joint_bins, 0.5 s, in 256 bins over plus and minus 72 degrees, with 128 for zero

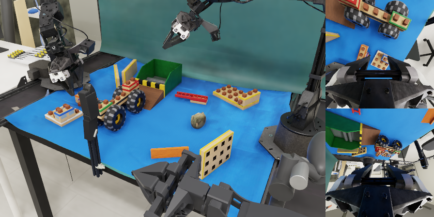R joints -16 2 5 32 58 129, 41 -8 249, -30 55 -78, -91 -41 6, 43. L joints -44 -12 41 17 55 -75, -162 237 112, 9 -26 -96, -93 -36 1, 59. Camera -777 -448 546, 75 42 -51, 49 -87 0

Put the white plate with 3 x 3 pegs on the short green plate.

128 128 128 128 128 128 182 115 123 144 125 111 154 253
